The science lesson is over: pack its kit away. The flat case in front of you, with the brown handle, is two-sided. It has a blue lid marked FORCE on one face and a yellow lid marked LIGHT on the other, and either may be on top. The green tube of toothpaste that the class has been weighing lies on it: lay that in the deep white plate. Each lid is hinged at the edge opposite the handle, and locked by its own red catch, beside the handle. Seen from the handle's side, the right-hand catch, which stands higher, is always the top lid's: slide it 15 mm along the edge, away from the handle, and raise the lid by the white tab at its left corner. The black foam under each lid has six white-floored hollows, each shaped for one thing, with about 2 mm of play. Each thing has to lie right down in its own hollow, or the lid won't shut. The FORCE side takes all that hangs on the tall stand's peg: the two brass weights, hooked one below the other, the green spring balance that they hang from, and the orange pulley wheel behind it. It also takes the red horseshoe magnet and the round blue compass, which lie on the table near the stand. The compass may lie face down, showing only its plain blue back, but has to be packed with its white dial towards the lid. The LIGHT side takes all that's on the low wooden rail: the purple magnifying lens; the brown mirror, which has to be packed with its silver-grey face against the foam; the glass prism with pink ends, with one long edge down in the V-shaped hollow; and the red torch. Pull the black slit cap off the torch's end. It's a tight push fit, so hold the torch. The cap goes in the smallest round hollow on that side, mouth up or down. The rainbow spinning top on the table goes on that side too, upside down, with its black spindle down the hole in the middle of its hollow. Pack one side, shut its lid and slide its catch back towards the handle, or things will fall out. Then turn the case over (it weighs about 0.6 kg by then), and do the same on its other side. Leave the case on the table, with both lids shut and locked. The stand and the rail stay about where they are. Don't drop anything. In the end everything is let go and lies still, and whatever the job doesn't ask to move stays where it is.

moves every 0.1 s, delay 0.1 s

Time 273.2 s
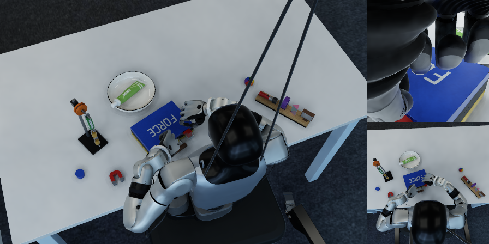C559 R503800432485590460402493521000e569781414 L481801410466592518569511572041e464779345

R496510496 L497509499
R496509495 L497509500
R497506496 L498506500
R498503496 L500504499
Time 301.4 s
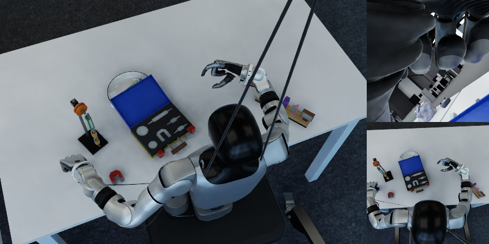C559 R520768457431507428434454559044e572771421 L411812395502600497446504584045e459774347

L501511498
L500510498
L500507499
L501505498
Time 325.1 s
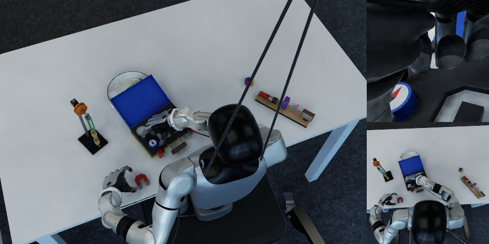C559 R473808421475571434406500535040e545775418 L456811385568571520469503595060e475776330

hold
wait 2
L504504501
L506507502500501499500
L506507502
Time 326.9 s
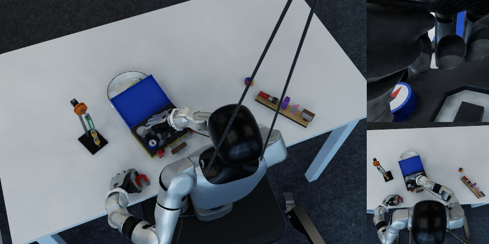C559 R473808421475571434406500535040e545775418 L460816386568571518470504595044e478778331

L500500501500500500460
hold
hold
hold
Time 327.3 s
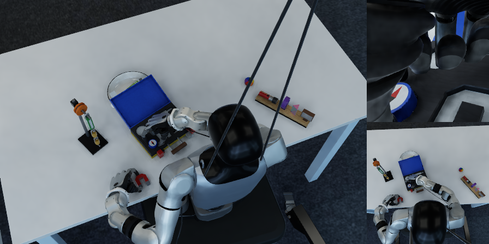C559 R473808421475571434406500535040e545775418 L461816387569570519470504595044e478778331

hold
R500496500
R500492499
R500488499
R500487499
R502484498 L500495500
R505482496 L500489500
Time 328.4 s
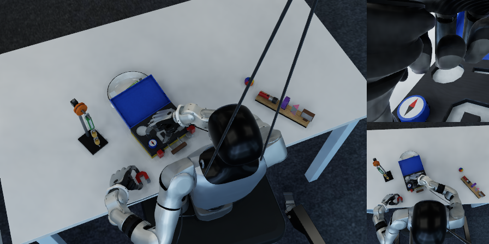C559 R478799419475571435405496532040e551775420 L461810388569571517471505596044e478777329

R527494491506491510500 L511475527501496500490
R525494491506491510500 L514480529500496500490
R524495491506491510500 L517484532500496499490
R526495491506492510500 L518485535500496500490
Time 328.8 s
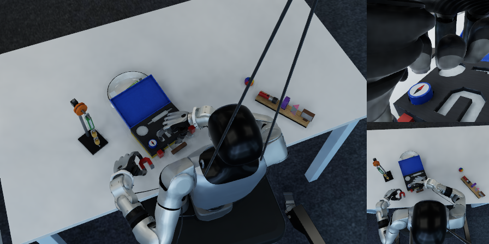C559 R488798417473573437404484523040e563777419 L465802397568571521467504594044e479779331

R517495492504494508500 L513490523500497500490
R518495493504494508500 L513493523499497500490
R521496493505493509500 L515495528499496500490
R528498493506492509500 L519493537500496500490
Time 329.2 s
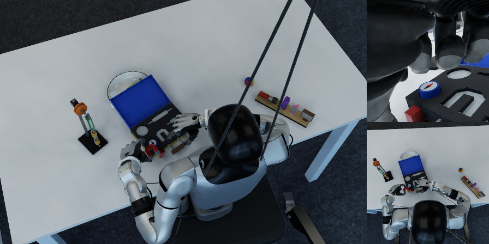C559 R496796415471574439405474515041e572777417 L470798407567570523464504593044e477783338

R518497493504494507500 L514497524499497500490
R508497495502496504500 L514501524499497500490
R502498497 L514504526499497500490
R502500499 L515503530500497500490
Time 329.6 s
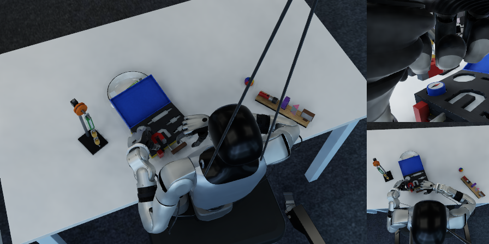C559 R501796413469574440406467507041e579775415 L475796417567570526461504592044e476788347

L511505521
L507508515
L504511512
L504511512501499501490
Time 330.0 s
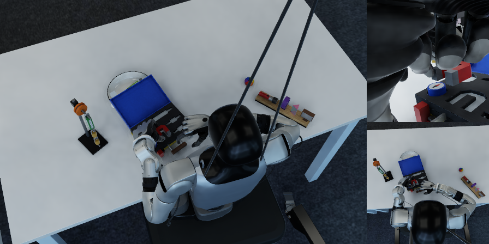C559 R501796413469574441406467507041e579775415 L478799424566570526458506591044e477790355

L504508511
L503503507
L502502505
L502503504
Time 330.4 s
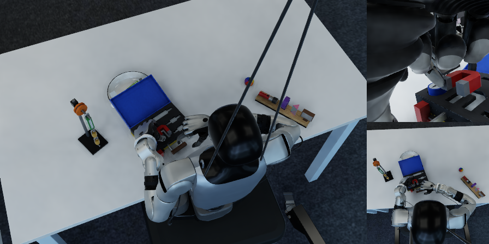C559 R502796413469574440406467507041e580775415 L478802426566570527457506590044e478791356

L502505504
L503506504
L503505504
L504503503
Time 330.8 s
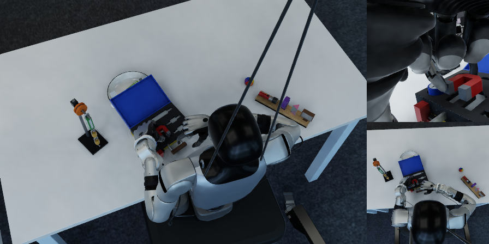C559 R502796413469574440406467507041e580775415 L478805427565571528456505590044e479791356

L504500502
L504498502
L504498502
L504498502
L504497503
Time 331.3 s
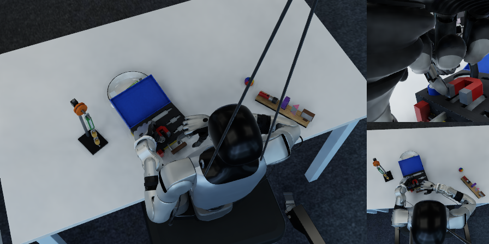C559 R502796413469574440406467507041e580775415 L478806427565571527457505590044e479791355

L503498502
L502498502
L501498501
L501498501
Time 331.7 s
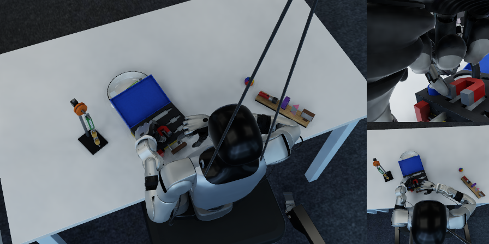C559 R502796413469574440406467507041e580775415 L479805427565571527457505590044e479791356

hold
hold
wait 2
L499502498502500501490
L498504496505500502490
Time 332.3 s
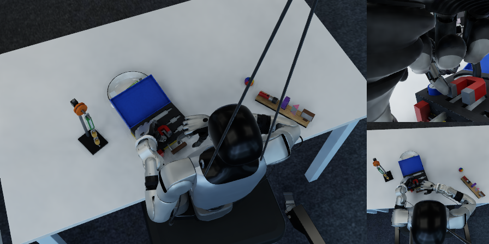C559 R502796413469574440406467507041e580775415 L479805428565570528458504590044e479791355

L499505496504500501490
L498504499
L498504500
L498506499
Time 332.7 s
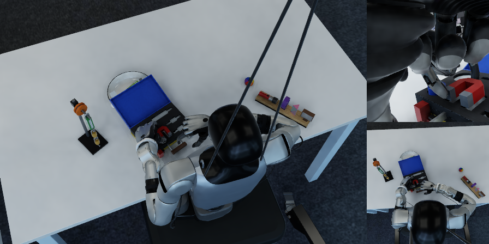C559 R502796413469574440406467507041e580775415 L479806427564570530458499591044e480791353

L498506499
L498506498
L498505498
L499505498
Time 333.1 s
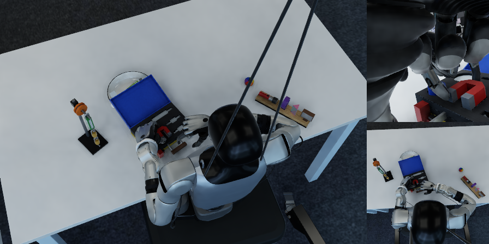C559 R502796413469574440406467507041e580775415 L479807428564570531458498591044e480791353

L499504497
L499504497
L499504497
L499503498
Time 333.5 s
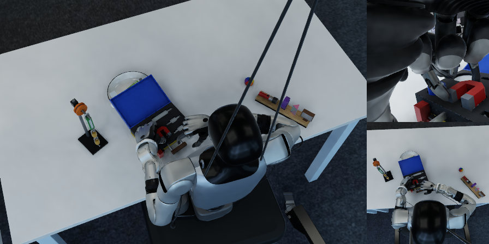C559 R502796413469574440406467507041e580775415 L478807427564570531457498590044e480791353

L500502498
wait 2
L500500499500500500515
L500499499500500500515
L500499500500500500513
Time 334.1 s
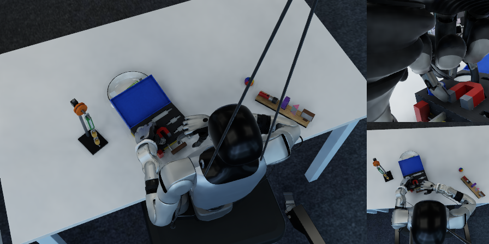C559 R502796413469574440406467507041e580775415 L478808427564570531457499590044e480791353

L500498501
L499498502
L499497502
L499497502
L499498502
L500498502
L499498502
hold
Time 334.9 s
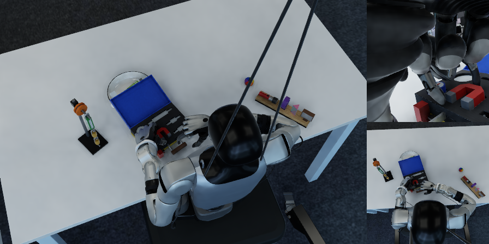C559 R502796413469574440406467507041e580775415 L478808427564570530457500590052e480791353

hold
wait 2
L500495500
L500491500
L501486499
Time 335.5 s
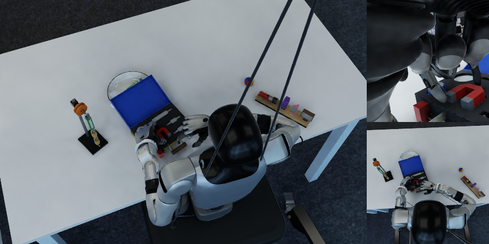C559 R502796413469574440406467507041e580775415 L478807427565570531457499590052e480791353

L500485498
L501482496499499502500
L502479494499499503500
L499483492498498509500
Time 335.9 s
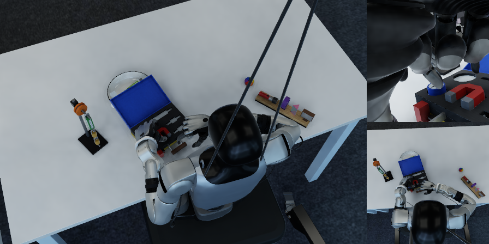C559 R502796413469574440406467507041e580775415 L479801426564570531457499590052e479791354

L496488491497498514500
L491495491495497519500
L489498492495497521500
L487501493496498523481
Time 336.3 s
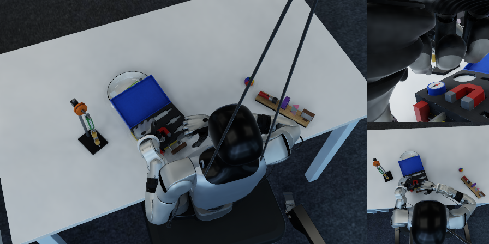C559 R502796413469574440406467507041e580775415 L477797424551581530455495589052e478790354

L486502494496498523481
L485503494496498523491
L485502494496499523500
L484503493496499524500
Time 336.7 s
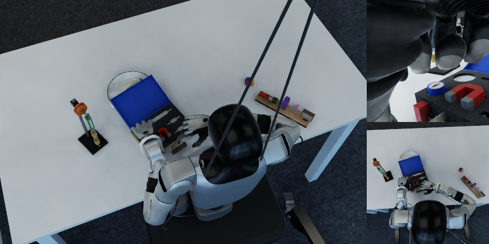C559 R502796413469574440406467507041e580775415 L472797422526592528456486589036e476789353

L483503493496500524500
L482503493496500523500
L482502493496501523500
L482502493496501523500
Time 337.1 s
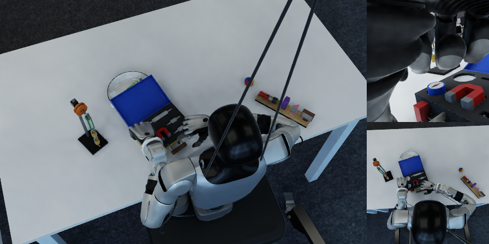C559 R502796413469574440406467507041e580775415 L466797420500597525462477589036e475788350

L481501494496502524500
L481500494497503523500
L481500494497504523500
L481500494496504523500
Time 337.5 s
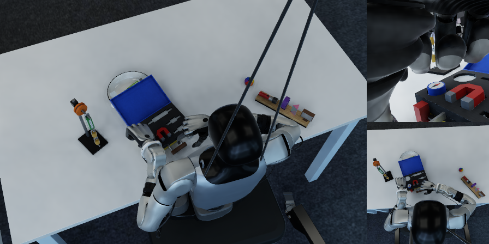C559 R502796413469574440406467507041e580775415 L459797418475594522472471591036e472785347

L480499494496505523500e484485490
L479498494496506523500e482482490
L479498494497506522500
L480498494497507520500
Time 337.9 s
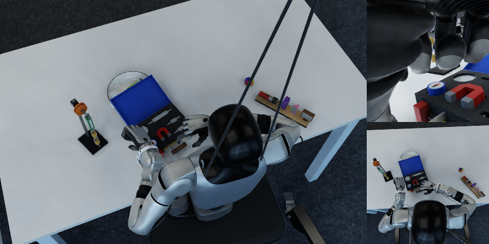C559 R502796413469574440406467507041e580775415 L453796416451585522487468594036e466780344

L480497494497508521500
L480496495496510520500
L480496495496510519500
L481499495496511517500
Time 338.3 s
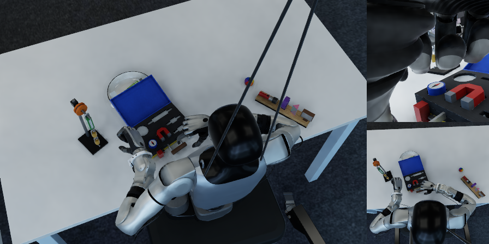C559 R502796413469574440406467507041e580775415 L446794415435571526507471596036e460772342

L480498495496512517500
L480497496496514517500
L481498497496514516500
L482500497495515514500
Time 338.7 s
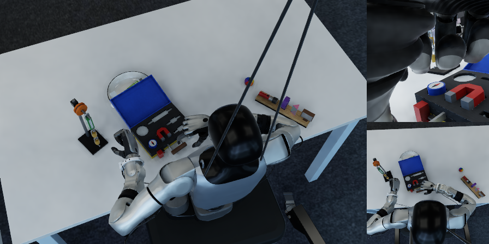C559 R502796413469574440406467507041e580775415 L441794414428560535528480594036e457764340

L482502496495516513500e490479505
L482505495494517512500e490480507
L483510495493517510500
L482515497493514508500
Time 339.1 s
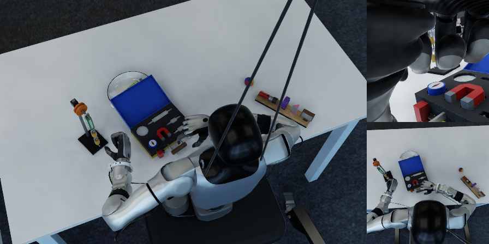C559 R502796413469574440406467507041e580775415 L438794414428552547549489587036e454758341

L481515500494511507500
L483513499495507505500
L485511499496503503500
L486508501
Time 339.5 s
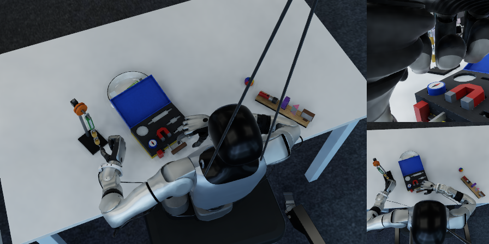C559 R502796413469574440406467507041e580775415 L434799415434550556564498577036e453759344

L486507502e496502511
L486506501e496500511
L486506500
L487506499
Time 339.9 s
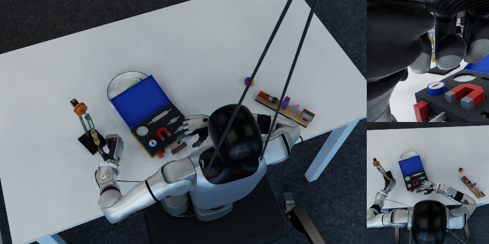C559 R502796413469574440406467507041e580775415 L431801417435550557565499576036e452761347

L487505500
L489503499
L491501498
L492500498
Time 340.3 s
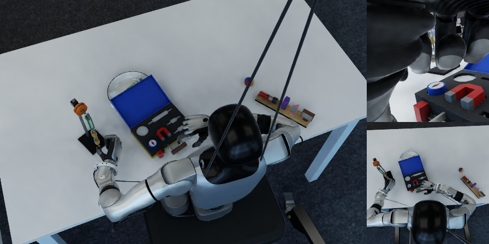C559 R502796413469574440406467507041e580775415 L430803417435550556565499576036e452762348

L492499498
L492499498
L493499498
L494498499
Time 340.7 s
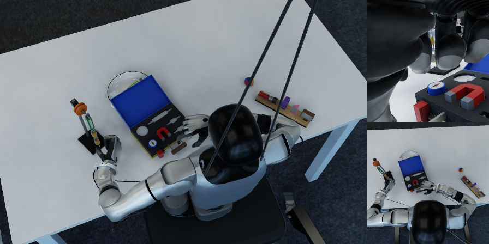C559 R502796413469574440406467507041e580775415 L429803417434551556564499577036e452762348

L495498499
L497498500
L498498500
hold
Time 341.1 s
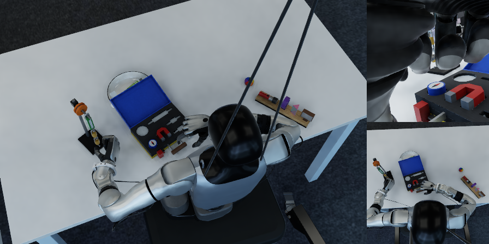C559 R502796413469574440406467507041e580775415 L428803417433550555563500577036e452762348

hold
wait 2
L497503503500501500500
L494506506
L494507505
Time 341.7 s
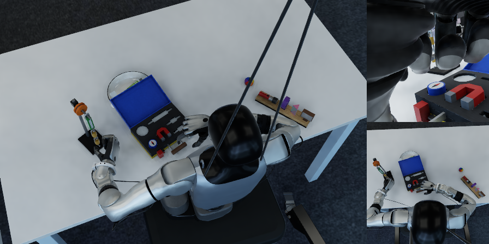C559 R502796413469574440406467507041e580775415 L427803418433549556564500577036e452763349

L495508503
L496508502
L497507504e498501510
L496507503e497500510
